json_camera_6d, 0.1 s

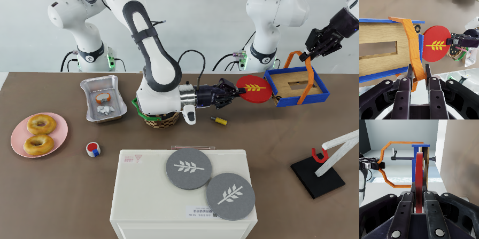R 208 -92 943, 98 -12 16, -5 61 79, 11. L 393 -193 869, -51 56 65, -83 -14 -53, 21. Camera 887, 3 -59 -80
{"right": {"position": [0.208, -0.092, 0.943], "rotation": [0.188, 0.787, -0.588, -0.053, 0.606, 0.794], "gripper": 0.011}, "left": {"position": [0.393, -0.193, 0.869], "rotation": [0.205, 0.819, -0.536, -0.835, -0.140, -0.533], "gripper": 0.021}}

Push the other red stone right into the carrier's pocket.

{"right": {"position": [0.211, -0.090, 0.939], "rotation": [0.182, 0.788, -0.588, -0.039, 0.603, 0.797], "gripper": 0.000}, "left": {"position": [0.391, -0.193, 0.868], "rotation": [0.203, 0.820, -0.535, -0.831, -0.144, -0.537], "gripper": 0.000}}
